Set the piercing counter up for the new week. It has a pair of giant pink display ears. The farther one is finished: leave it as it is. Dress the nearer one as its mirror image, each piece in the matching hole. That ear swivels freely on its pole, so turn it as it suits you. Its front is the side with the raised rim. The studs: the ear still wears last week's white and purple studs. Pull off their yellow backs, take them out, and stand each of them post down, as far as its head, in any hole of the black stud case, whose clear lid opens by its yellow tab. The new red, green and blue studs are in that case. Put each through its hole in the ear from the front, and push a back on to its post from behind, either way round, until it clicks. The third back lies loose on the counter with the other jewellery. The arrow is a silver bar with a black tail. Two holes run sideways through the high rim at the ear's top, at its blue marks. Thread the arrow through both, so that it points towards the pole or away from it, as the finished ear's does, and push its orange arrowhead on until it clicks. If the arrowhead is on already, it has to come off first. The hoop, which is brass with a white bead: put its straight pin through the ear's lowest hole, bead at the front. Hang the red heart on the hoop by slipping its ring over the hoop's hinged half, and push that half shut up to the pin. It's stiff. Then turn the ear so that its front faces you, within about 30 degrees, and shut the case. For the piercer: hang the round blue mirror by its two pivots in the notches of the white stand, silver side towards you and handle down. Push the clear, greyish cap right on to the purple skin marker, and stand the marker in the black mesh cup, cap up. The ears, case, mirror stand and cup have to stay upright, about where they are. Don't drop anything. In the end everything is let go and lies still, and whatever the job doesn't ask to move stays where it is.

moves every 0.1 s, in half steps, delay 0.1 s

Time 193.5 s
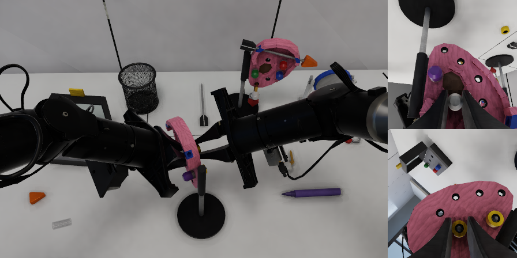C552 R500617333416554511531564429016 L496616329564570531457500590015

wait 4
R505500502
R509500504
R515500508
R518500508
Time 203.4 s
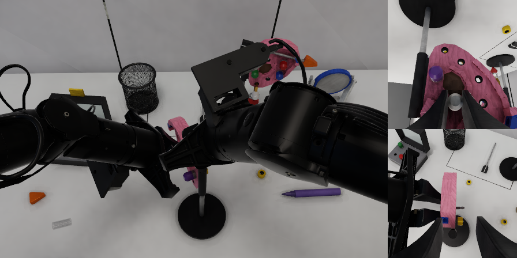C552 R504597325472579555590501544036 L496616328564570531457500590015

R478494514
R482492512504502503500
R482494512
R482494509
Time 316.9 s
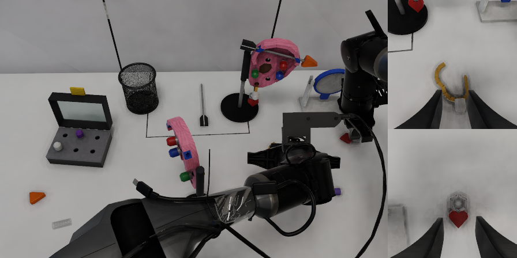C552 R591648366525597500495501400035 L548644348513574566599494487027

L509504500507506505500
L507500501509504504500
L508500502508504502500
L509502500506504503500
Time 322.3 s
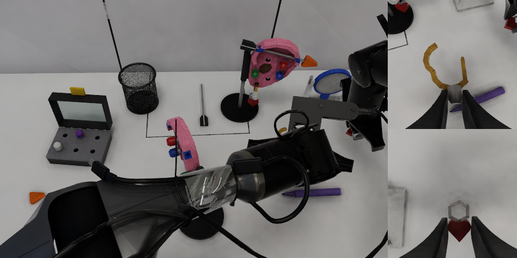C552 R589643361525595516514513402025 L546627337525582551594492467015

R472480490519466497490 L464434454484524488490
R471478488519466497490 L460438451485524485490
R470478486517466498490 L457442448485526485490
R470478486516466496490 L454446448487526484490
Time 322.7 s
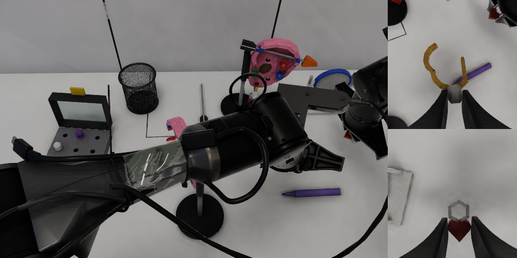C552 R586640357523593528531521407025 L538617329535585538588484456015

R467478486516466496490 L451450447488524482490
R465476485519466497490 L449454448489524479490
R464476483519466497490 L448456449489522479490
R464476483517466498490 L445462448490522476490
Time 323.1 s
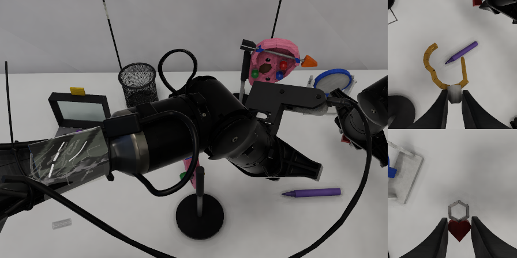C552 R582638354519590539546527416025 L529610320546585525580472447015

R463474481517466498490 L442464447491520475490
R463474481517466498490 L441468450493520474490
R462474480519466497490 L438472452492518472490
R459476479519466497490 L436476452494516472490
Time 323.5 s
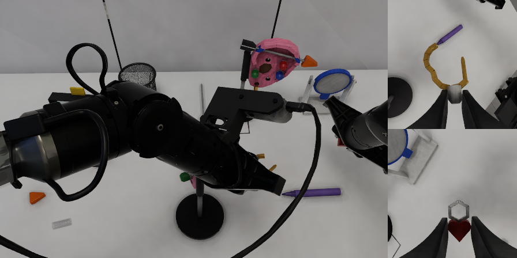C552 R577634349512586549560533427025 L519605311559580513569459440015

R459474479517466498490 L436480452494516472490
R457474480517468498490 L438484452496516471490
R456474478517468498490 L438488447496516471490
R456474476517468498490 L437492441496516471490
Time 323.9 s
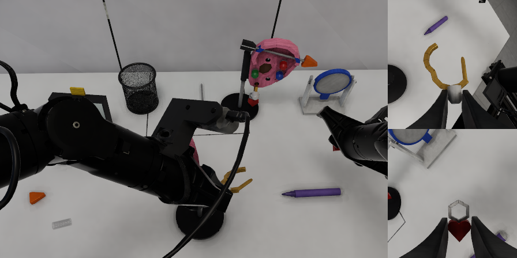C552 R572631345504582558572538441025 L507603303571570505557447437015

R456474473518468500490 L439492433495516469490
R455474472520466499490 L444492428496516468490
R454474473518468500490 L448492428496514468490
R446470467522464499490 L468492449499510478490
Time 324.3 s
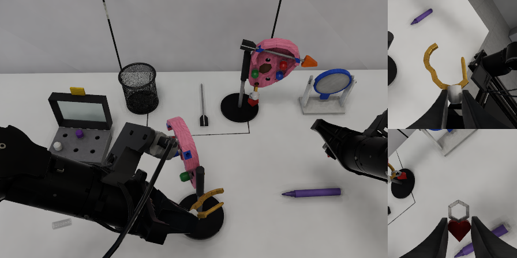C552 R566628340495576564581541458025 L496602294581558498543438435015

R441466461524460498490 L488492473500506487490
R435464455527456499490 L498492488499504494490
R434464453529454498490 L502494490497502495490
R434464453529454498490 L502494490
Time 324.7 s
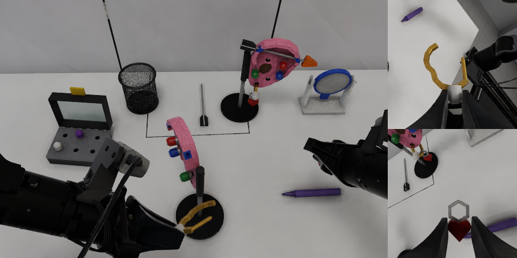C552 R558624333480569570588543482025 L493602290584553496538436433015

R434462453528456501490 L500496491
R435460451528456501490 L501496493
R434460449527454499490 L500498496
R434462449527454499490
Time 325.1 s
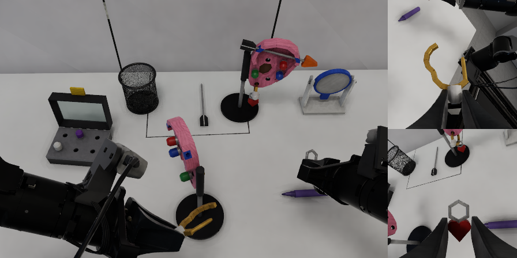C552 R549618325464559572590543509025 L494602289585552495536434434015

R434464449527454499490
R436464448527452499490
R439462449527452499490
R440464448526452498490
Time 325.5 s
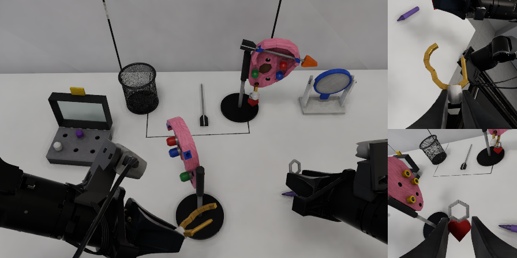C552 R540613317447550568584539537025 L493602289585552495536434434015

R441464450526454498490
R445466452526454498490
R448468453526454498490
R450468454526452498490
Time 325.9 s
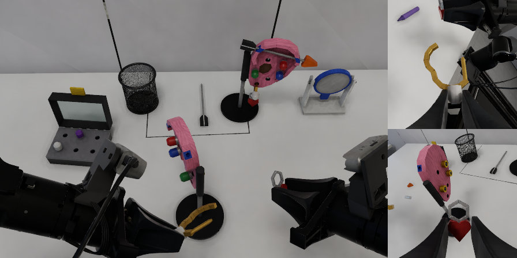C552 R531609310431543559572531562025 L493602289585552495536434434015

R454470456525454496490
R459468461528454497490
R462468466528454497490
R464468471529454498490
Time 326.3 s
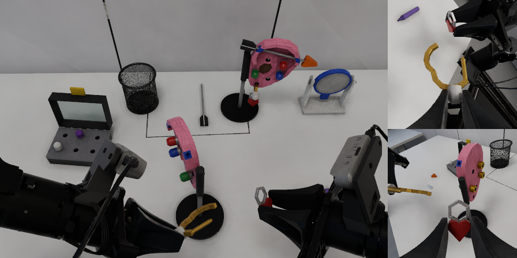C552 R524605302419538545554519582025 L493602289585552495536434434015

R468472474527456499490
R479480482518470500490
R479488491512478501490
R479496500508486502490
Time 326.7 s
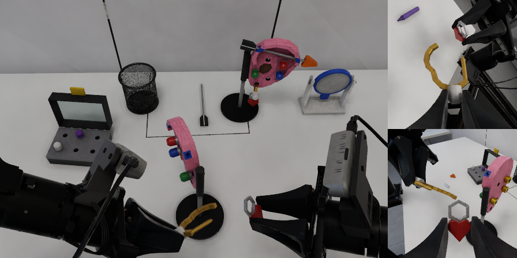C552 R520602298412535531536509593025 L493602289585552495536434434015

R477498503508488502490
R477496503509490504490
R476492506507492505490
R476492506507492505490
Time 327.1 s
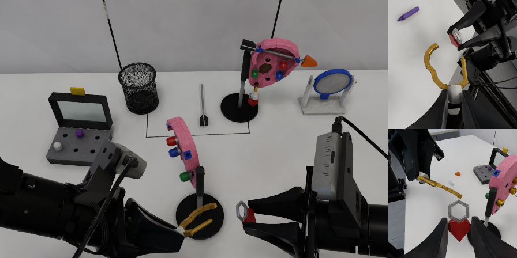C552 R517604298410536526530506595025 L493602289585552495536434434015

R478492505506492506490
R483492507505494504490
R489488506503498505490
R491486505
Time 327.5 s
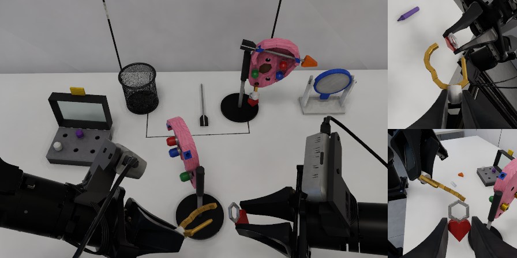C552 R515605298409535524527504596025 L493602289585552495536434434015

R491486505
R493488504
R494488506
R496490505
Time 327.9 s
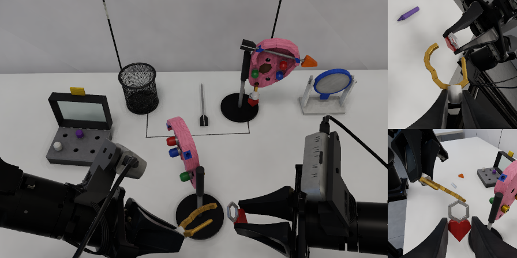C552 R515604298409534524527504596025 L493602289585552495536434434015

R496492502
R497496499
hold
hold
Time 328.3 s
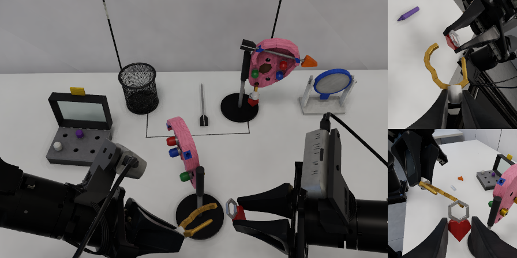C552 R514603298409533524527503596025 L493602289585552495536434434015

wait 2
R493506508502494499490
R485512515502488499490
R481514515502488499490
R481514510502490499490
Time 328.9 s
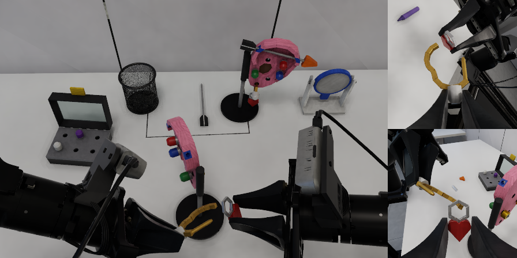C552 R513605300408533521523504597025 L493602289585552495536434434015

R481514508502494499490
R482512505
R484510504
R485510506
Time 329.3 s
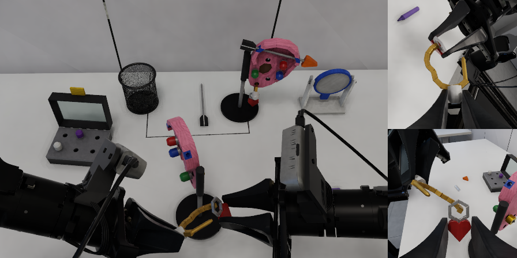C552 R509607301407533517519503598025 L493602289585552495536434434015

R490510507
R490512507
R489512506
R488510504
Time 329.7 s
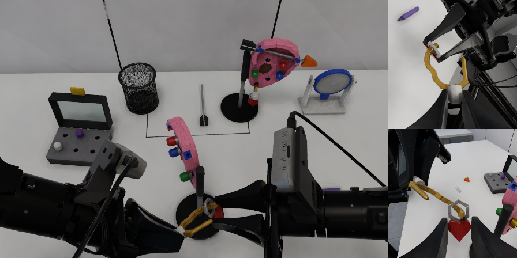C552 R507608301407532517519503598025 L493602289585552495536434434015

R495508503
R500506504
R502504504
R502506504
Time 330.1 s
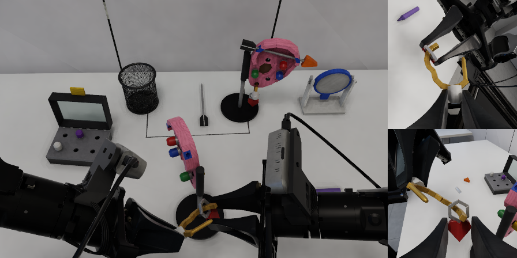C552 R506608301407532517519503598025 L493602289585552495536434434015

R502506504
R502504504
hold
hold
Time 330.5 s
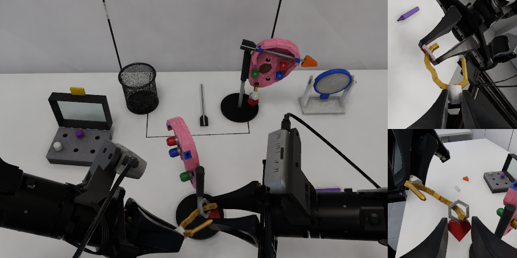C552 R506609301407533518520503598025 L493602289585552495536434434015

hold
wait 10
R500500500500500500516
R500500500500500500516
R500500500500500500513
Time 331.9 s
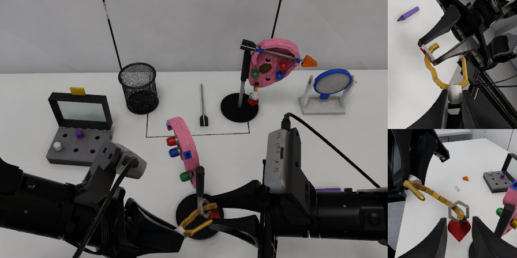C552 R506609302407533518520503598032 L493602289585552495536434434015

hold
hold
hold
hold
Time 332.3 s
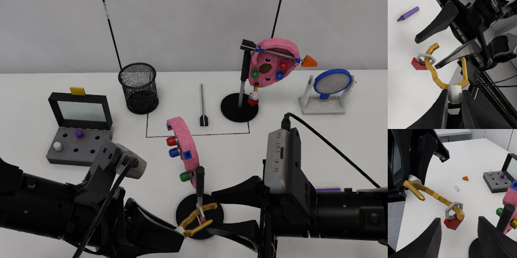C552 R506609302407533518520503598040 L493602289585552495536434434015

L489526508505498502490
L477552517512494501490
R530506500500504500500 L468570526516498505490
R559510500499508498500 L467578536519502510490
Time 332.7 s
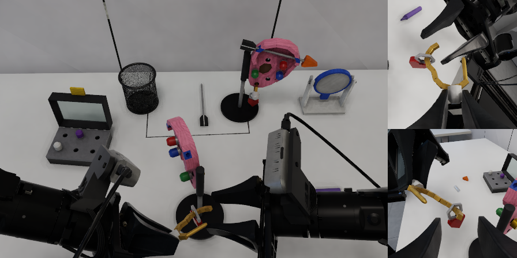C552 R506609302407533518520503598040 L491606289586551497536436432015

R554510496 L478556530515504510490
R514488509496512497500 L476552531512508510490
R479468529494520497500 L472554533508510511490
R473466539493524495500 L474550528506510511490
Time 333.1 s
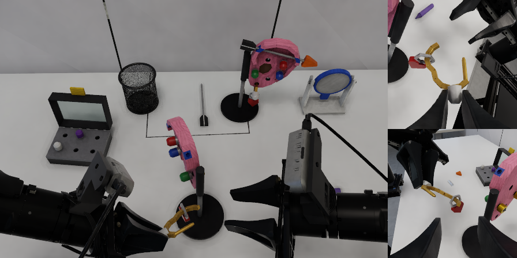C552 R512610304409535523526503597040 L487615294583555499537444426015

R472460549492534493500 L472548533504514507490
R470456550491538491500 L469550544503516505490
R472456549489544492500 L467550556504516503490
R475460547489546492500 L468550563503514501490
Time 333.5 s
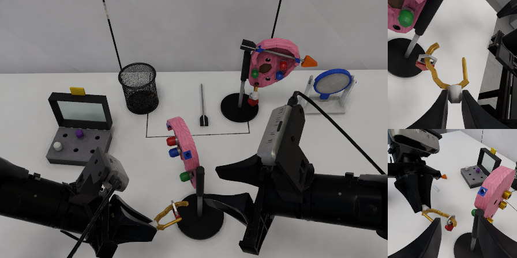C552 R506604311416541536542504591040 L482623301581559496535447423015

R483470536490546490500 L471546565504514500490
R487476532490548490500 L475546568504512500490
R497484520492534493500 L484530542502510499490
R500490513494530494500 L488528538502508499490
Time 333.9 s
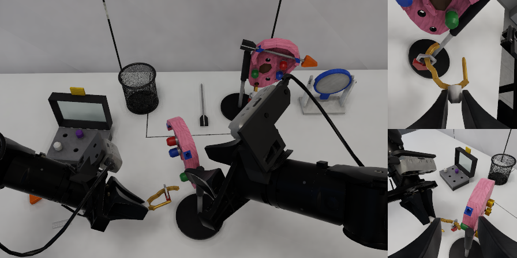C552 R502599317430548553562506578040 L477630313581559493531449420015

R500496509496528493500 L490528537502510499490
R498496510497528495500 L491528539504510500490
R501496511501522497500 L491522525503506501490
R502496512502526495500 L496514509
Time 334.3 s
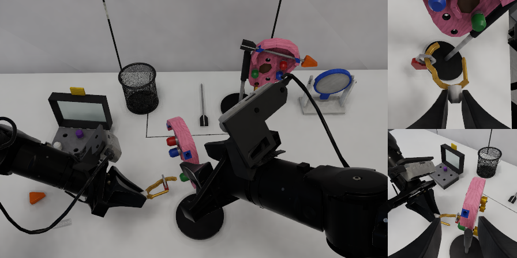C552 R501598318440553560573506568040 L475634320581559492528450418015

R499496512498532492500 L497508499
R502498512496542488500 L499506498
R507500512494546489500 L499506498
R508508516496538493500 L499506498
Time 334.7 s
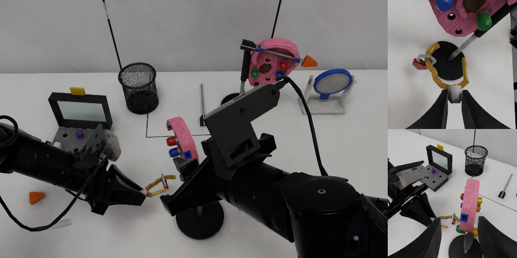C552 R499598319453556568584503555040 L475635320581559493528451418015

R509510520497526495500 L499506498
R506510520499518498500 L501504497
R503508519501512497500
R503506519499512498500
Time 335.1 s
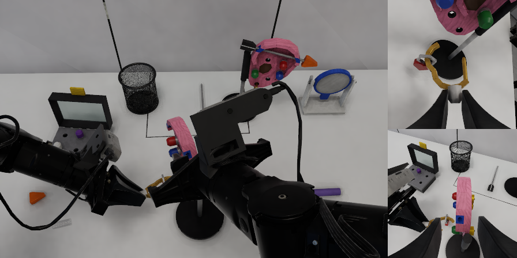C552 R499600321464559573590502543040 L475635320580559491527450418015

R501504520502510499500
R501504520502510499500
R506502515502508499500
R507498512504506498500
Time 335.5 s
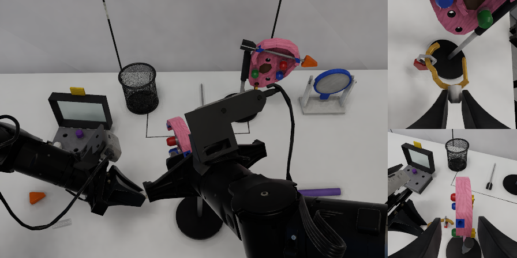C552 R498602323467560573592502539040 L475635320580559491527450418015

R507494510
R507494510
R506494508
R506494508
